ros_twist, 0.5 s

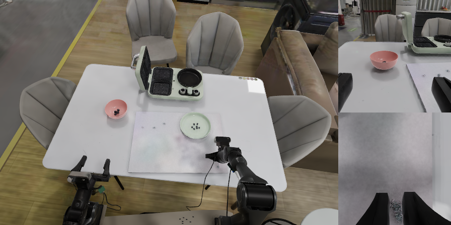R 309 -276 51, 29 2 -96, 4 -100 -1, 12. L 183 288 193, 100 -3 -7, -3 -100 -2, 84. Camera -99 -29 1029, 56 3 -83, 9 -100 3

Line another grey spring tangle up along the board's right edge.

right_twist: {linear: {x: -0.006, y: 0.000, z: -0.021}, angular: {x: 0.00, y: 0.00, z: 0.00}}
right_gripper: {position: 0.008}
left_twist: {linear: {x: 0.000, y: 0.000, z: 0.000}, angular: {x: 0.00, y: 0.00, z: 0.00}}
left_gripper: {position: 0.084}
